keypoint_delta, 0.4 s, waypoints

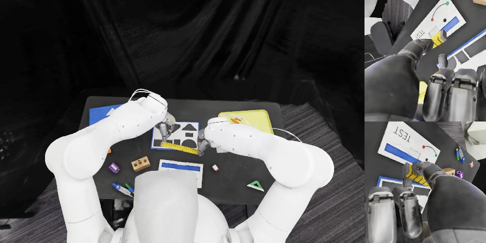R 80 950 295, -16 83 -54, -17 -56 -81, 9, tips -40 -88 194, -39 -102 193, -22 -77 99, -3 -78 93, 16 -85 82. L -76 917 349, -15 83 -54, 17 56 81, 21, tips -46 77 196, -48 107 195, -28 75 100, -8 77 94, 9 86 86. Camera 1154, 0 90 43, 100 0 0

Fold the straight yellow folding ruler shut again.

R500500500498495493502505508t500500500 L495519486498497497500502504r500500500l500500500
